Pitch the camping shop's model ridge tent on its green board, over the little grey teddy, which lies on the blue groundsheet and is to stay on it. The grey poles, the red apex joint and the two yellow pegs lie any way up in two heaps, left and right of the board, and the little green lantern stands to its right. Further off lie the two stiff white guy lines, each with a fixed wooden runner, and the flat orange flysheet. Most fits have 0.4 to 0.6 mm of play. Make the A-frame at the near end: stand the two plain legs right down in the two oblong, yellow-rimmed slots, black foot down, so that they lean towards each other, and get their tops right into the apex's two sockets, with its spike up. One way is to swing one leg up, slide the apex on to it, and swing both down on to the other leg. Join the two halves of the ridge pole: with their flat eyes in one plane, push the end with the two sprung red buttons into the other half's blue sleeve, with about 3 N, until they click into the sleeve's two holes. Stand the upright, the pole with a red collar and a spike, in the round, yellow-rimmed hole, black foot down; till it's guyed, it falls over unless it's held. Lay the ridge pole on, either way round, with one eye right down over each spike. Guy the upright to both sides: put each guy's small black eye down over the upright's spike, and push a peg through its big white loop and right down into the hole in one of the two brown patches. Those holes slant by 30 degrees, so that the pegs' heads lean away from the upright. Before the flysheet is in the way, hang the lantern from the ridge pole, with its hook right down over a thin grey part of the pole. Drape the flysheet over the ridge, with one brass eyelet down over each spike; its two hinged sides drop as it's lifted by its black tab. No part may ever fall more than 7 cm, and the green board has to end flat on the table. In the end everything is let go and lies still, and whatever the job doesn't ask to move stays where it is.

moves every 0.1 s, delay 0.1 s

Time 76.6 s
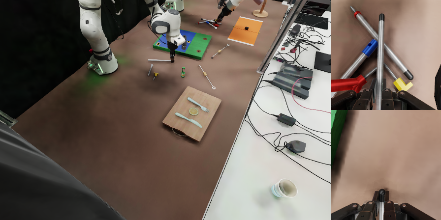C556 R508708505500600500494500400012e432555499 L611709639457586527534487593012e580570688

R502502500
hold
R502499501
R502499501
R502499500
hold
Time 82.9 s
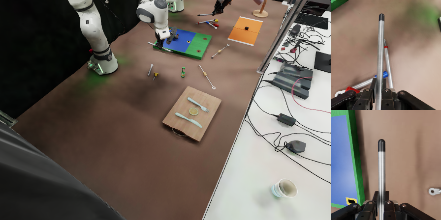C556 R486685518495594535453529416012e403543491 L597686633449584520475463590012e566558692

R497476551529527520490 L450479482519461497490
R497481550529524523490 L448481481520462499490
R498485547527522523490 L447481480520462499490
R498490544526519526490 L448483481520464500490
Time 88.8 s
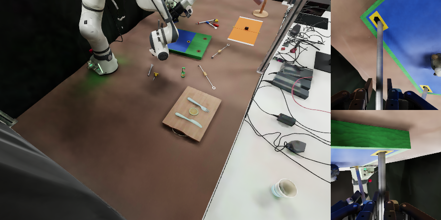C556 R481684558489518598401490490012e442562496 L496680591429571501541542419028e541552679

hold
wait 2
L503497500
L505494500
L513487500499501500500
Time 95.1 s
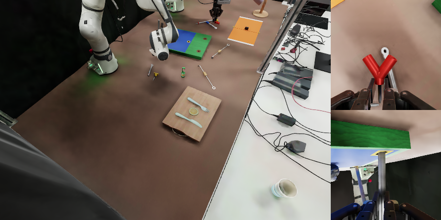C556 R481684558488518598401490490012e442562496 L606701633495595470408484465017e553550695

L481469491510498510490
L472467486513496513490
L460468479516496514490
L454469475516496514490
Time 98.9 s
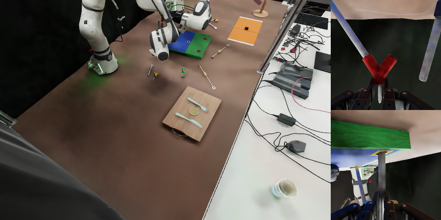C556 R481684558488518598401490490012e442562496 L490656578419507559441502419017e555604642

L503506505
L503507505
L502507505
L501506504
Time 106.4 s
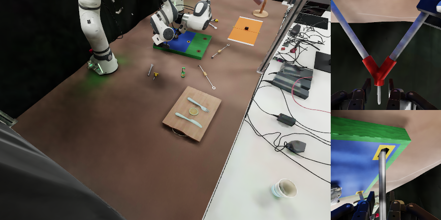C556 R484688564483551584404471498028e430554502 L492659580419508558441500419033e556602643

R503489482 L517499488
R503487471494500500506 L525501487492502503500
R501487464488499500506 L530502487484504504500
R496489451477499499500 L537504494474506506500
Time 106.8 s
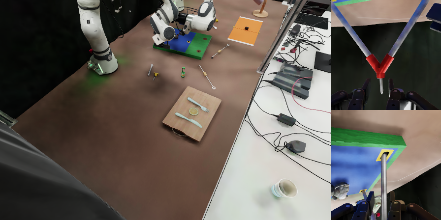C556 R486684555483555582404472499032e425551499 L500659576419511558441492420033e557607642

R491493441470498498500 L539506501468508508500
R484501433464498497500 L544511511465511509500
R480506433463499498500 L548512516463513509500
R480513437464499498500 L550515520462515509500
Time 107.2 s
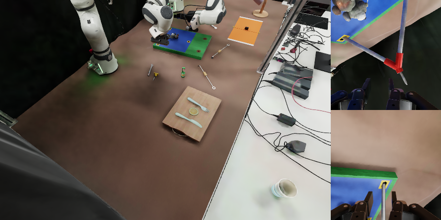C556 R482682530484585550403476508034e407544492 L517662577425529559436449443033e560606644

R482513443467498498500 L550516523462517510500
R485513448470499497500 L548517525465519509500
R486513451471499497500 L545518524468520508500
R486516453470499497500 L545518526468523507500
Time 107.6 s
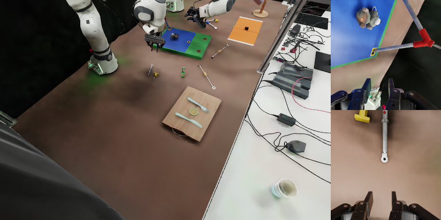C556 R474688506486599506402485515034e398542490 L538668585434550555438422496033e567591654

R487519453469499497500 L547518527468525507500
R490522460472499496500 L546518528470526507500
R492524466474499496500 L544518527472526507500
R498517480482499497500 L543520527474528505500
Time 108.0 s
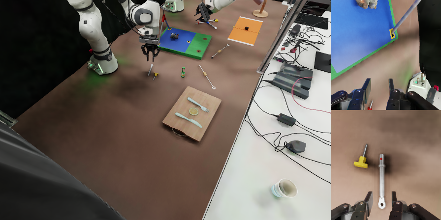C556 R468695490488594469402494518034e400542492 L556674595445566551453425547033e572580664

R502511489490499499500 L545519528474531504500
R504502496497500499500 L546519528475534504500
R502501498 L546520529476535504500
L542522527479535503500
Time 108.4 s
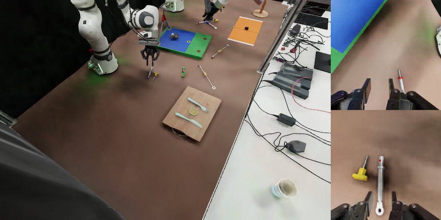C556 R466700484491588453402499518034e409544494 L578683607463582543497453588033e574569679

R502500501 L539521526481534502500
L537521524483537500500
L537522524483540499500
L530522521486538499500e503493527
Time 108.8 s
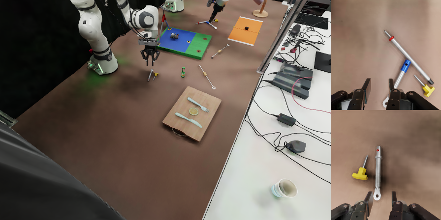C556 R466700484491588453402499518034e409544494 L593691617479591535541475588033e574564689

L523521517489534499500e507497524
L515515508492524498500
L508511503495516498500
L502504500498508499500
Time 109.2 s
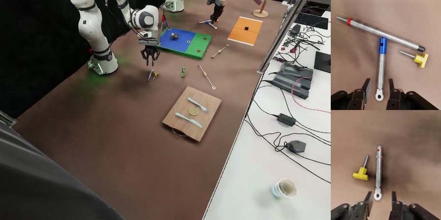C556 R467700484491588453402500518034e409544494 L603700625496597525579488560033e575561698

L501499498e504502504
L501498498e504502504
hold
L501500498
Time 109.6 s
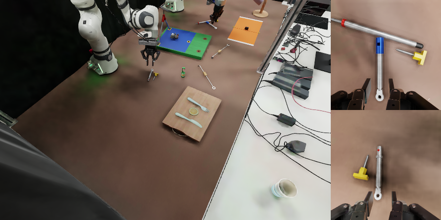C556 R467700484491588453402500518034e409544494 L604700625498597524582488556033e575562700

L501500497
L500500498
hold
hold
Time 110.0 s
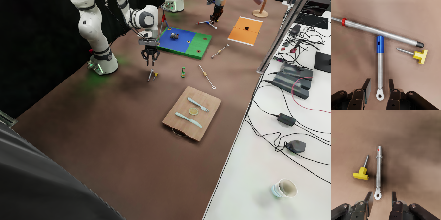C556 R467700484491588453402500518034e409544494 L604700624498597524582488556033e576562700

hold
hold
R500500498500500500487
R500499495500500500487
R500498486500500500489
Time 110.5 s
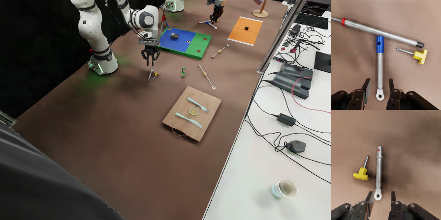C556 R467700484491588453402500518026e409544494 L604700624498597524582488556033e576562700

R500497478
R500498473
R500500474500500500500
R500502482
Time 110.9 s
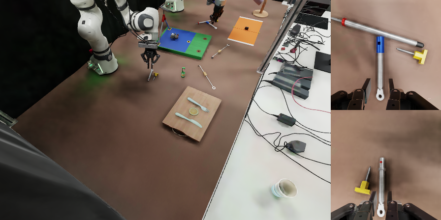C556 R467699475491588452402500518021e408544492 L604700624498597524582488556033e576562700

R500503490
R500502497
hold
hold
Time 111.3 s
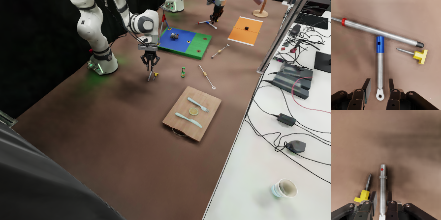C556 R467700471491587452402500518021e409544490 L604700624498597524582488556033e576562700

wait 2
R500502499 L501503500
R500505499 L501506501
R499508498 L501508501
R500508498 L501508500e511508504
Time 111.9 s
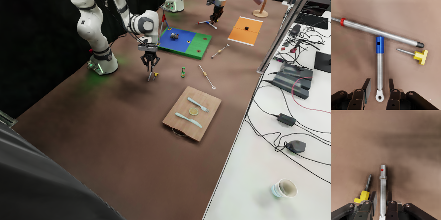C556 R467701470491587452402500518021e410545490 L604702625498597524582488556033e577563700

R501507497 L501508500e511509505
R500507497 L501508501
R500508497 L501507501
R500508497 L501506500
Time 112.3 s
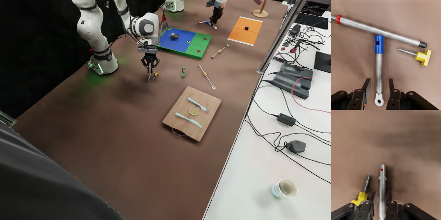C556 R467704469491587452402500518021e413546490 L604705625498597524582488556033e581566701

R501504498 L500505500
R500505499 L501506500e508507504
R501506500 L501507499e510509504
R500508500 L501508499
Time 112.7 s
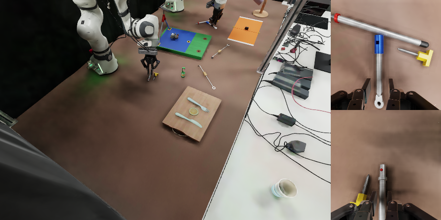C556 R467706469491587452402500518021e416546490 L604707626498597524582488556033e582567701

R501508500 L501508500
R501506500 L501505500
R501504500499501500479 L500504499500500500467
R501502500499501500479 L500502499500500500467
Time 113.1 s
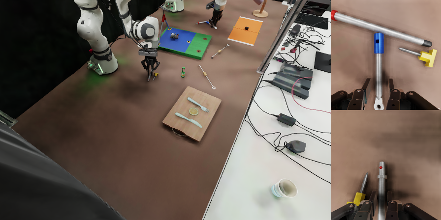C556 R467709469491587452402500518019e419548489 L604709626498597524582488556031e584569702

R500500500499500500482 L501501499500500500471
R500501500500500500488 L501501500500500500480e503503503
R499501500500500500488 L501501500500500500488e503503503
R499501500500500501488 L501501500500500500489
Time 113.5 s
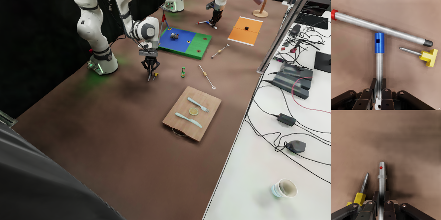C556 R467709469491587452402500519012e420548490 L604710625498597524582488556011e585570702

L501501500500500500489
hold
hold
hold
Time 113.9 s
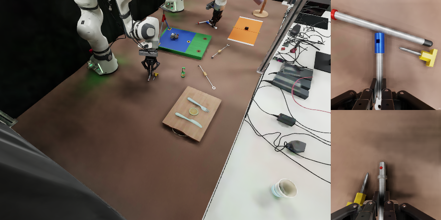C556 R467709469490587452402500518012e420548490 L604710625498597524582488556011e585570702

R499497500 L500497500
R499493500 L500493500
R500483500 L500483500
R500476500 L499474501
R500471501501496501490 L496466499499494498490
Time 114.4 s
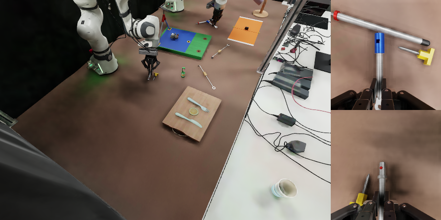C556 R467705469490587452402499519012e416546490 L604706625498597524582488556011e583568703

R501471503503493503490 L492464496497487496490e478478512
R506474506507488507490 L484465486494475493490e471475507
R510477508510483510490 L478469479491465490490
R517482513513478511490 L470477471490462490490
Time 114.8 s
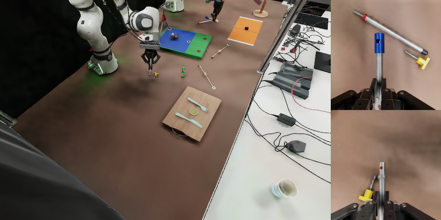C556 R469695471491590457400492504012e403543490 L601692620500599517561487578011e574559705

R521483516514474512490 L466483468490461491490
R526486521515473511490 L466489463488460494490
R528488522515473510490 L467492463488460495490
R529492522515473508490 L468496465489463496490
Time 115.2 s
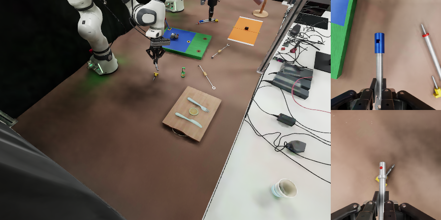C556 R479689478490595472409480463012e401543490 L587685605506600501504498600011e560552700

R528494522515473507490 L468497464489465497490
R531494525515472506490 L471498465488467498490
R534494527516470506490 L475499466488468499490
R535495527516471504490 L476500466489469500490
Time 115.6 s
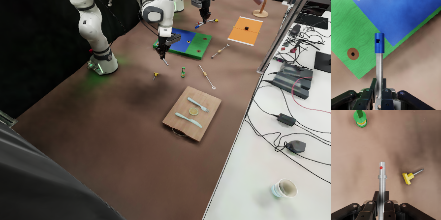C556 R492686487490599488436484425012e408544490 L574683590511599488453515587011e553551693

R534496526516471502490 L475501465489469501490
R535496528517469500490 L476502465488471502490
R538495532518467499490 L479502467488473502490
R542496533519466497490 L487501477492481502490
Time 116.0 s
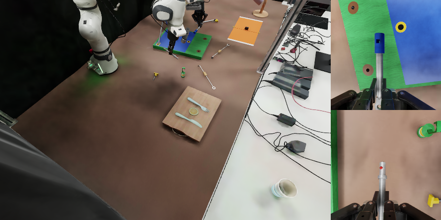C556 R506685499489599506477504403012e418547492 L563683575516596478420526554011e552553686

R543498534520465496490 L493500484495488501490
R543498536520465493490 L499500493497494501490
R542498535520466492490 L500501498
R541497537521465489490
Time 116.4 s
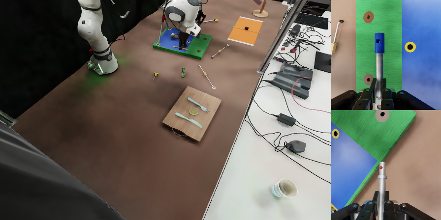C556 R524685513488595527530530409012e432555492 L560683570518595473412528539011e551554682

R542497538522464487490
R537498535520468485490
R530498531518472486490
R518497522513481489490
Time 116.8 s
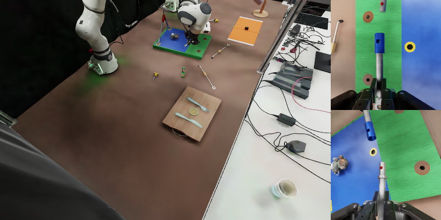C556 R539685528487587548575540447012e445564489 L560683570518595473412528539011e551554682

R513496515509488493490
R505497506504494496490
R502497504
R500497501
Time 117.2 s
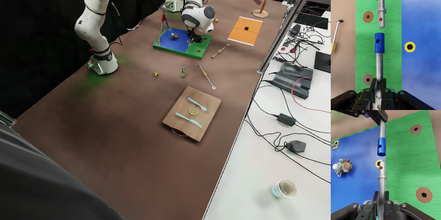C556 R544685532487583555585538463012e449569487 L560684570518595473412528539011e551554682

R500497501
R500497501
R500497501
hold
hold
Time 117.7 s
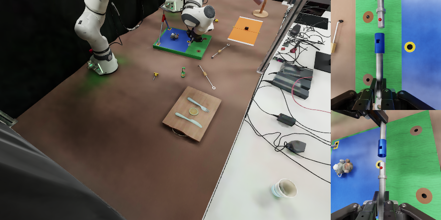C556 R544684533487583555585538464012e449569487 L560683570518595473412528539011e551554682

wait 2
R500498502501501500490
R501496503501502500490
R502497504
R503499506
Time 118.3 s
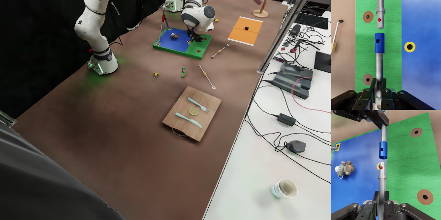C556 R544683534487582556585538463012e449568487 L560683570518595473412528539011e551554682

R504501508
R505502507
R505502506
R505501507
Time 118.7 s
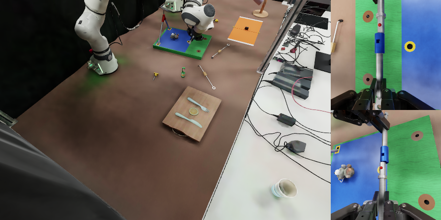C556 R545683536488582556585538463012e449569487 L560684570518595474412528539011e552554682

R505501509
R506500511 L499499498
R507500512 L498498496
R507499514 L497498495
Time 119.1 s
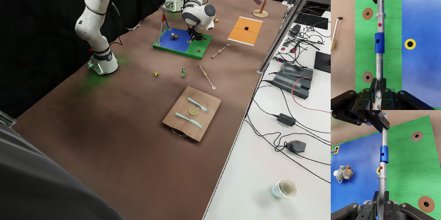C556 R546684537487582555585538463012e450569488 L561684571518595474412528539011e551554682

R507499515 L496497494
R507498517 L495497493
R500500500500500500490 L495496491
R500500500 L494496490
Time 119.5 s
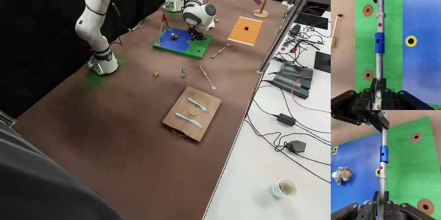C556 R546684538487583555585538463012e450570488 L562685572519595476412528539011e551554683

L494496491
R501501504 L500500498
R501502501
hold
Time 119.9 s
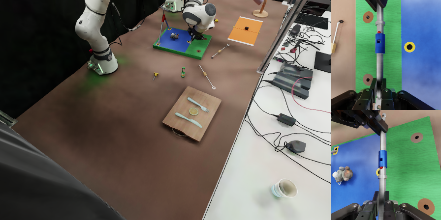C556 R546684538487583555585538463012e450570488 L560683570518595473412528539011e551554682

hold
hold
hold
R502500504
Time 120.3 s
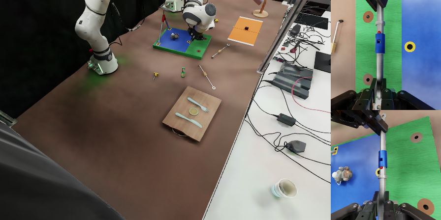C556 R546684538487583555585538463012e450570488 L560684570518595473412528539011e552554682

R503500508
R504499511
R504498513 L498499498
R505497515 L497498496
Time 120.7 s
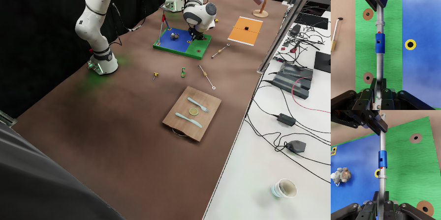C556 R547685539487583554585538463012e451571489 L561684571518595475412527539011e552554682

R504497515 L496497495
R503496513 L495496493
R503496512 L494495492
R502496512 L494495492
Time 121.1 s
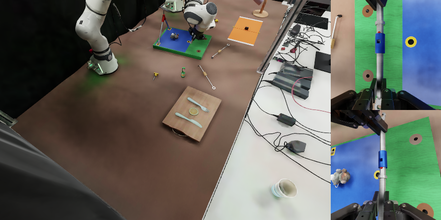C556 R548685540487584553585538462012e452572490 L562685572519595476412527539011e552554682

R502496512 L494496492
R502496511 L494496492
R502496511 L494496492
R502496511 L494496492
R502496511 L494496492
R503498512504500498490 L494496492
R505499512507500497490 L494496492
R504499512507501498490 L494496492
R502500503 L497499497
R501499503 L497498496
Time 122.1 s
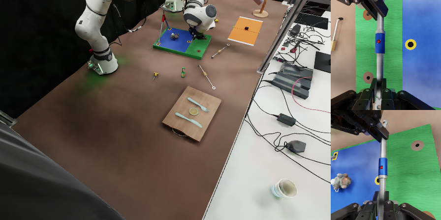C556 R549685543488580558585538465012e452573489 L561684571518595474412528539011e551554682

R501499504 L497499497
R501499504 L497499497
R501499504 L497499497
R501499504 L497499497
R501499504 L497499497
R501499502 L497499497
R500499501 L497499497
R499499498 L497499497
R498499496 L497499497
R498499496 L498499499
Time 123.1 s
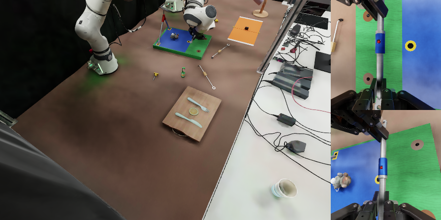C556 R548685542488580558585538465012e452572488 L561684570518595474412528539011e552554682

R499499496
R500500497
R500500498
R500500498
R500500498
R501499498
R500499498
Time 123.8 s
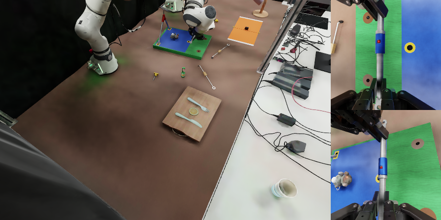C556 R548685541488580559585538465012e452572488 L560683570518595473412527539011e552554682

R500500498
hold
R500500498
R501500498 L501501501501500500516
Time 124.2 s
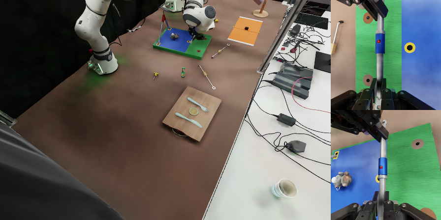C556 R548685541488580559585538465012e452572488 L560683570518595473412528539011e552554682

R501500498 L501500501501500500516
R500500498 L501500501501500500515
R499499502 L499498498499500500507
R499499504
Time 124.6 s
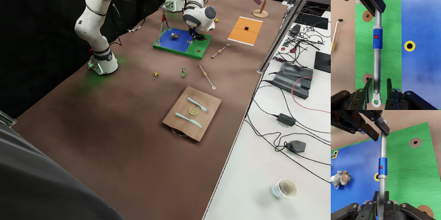C556 R548685540489580559585538465012e452572487 L560684570518595474412527539027e552554682

hold
hold
hold
hold
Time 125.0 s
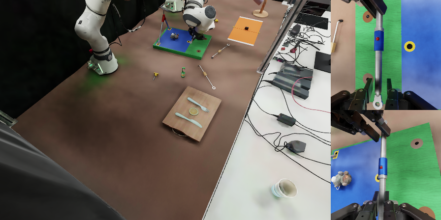C556 R548685541489580559585538465012e451572488 L560683570518595473412528539027e551554683

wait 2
L500497501
L498493502
L496484505
L495478508501499501500
L498473519501487502507
L500473528500476503507
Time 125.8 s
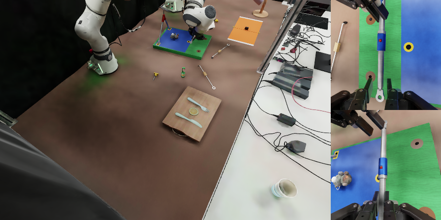C556 R548685541489580559585538465012e451572488 L560676572519595474410527535028e545550687

R499500500499501500490 L505482541499467502500
R499500500499502500490 L509493549499460503500
R489494504495510501490 L516507555498457502500
R479488507493518502490 L520513555496457501500
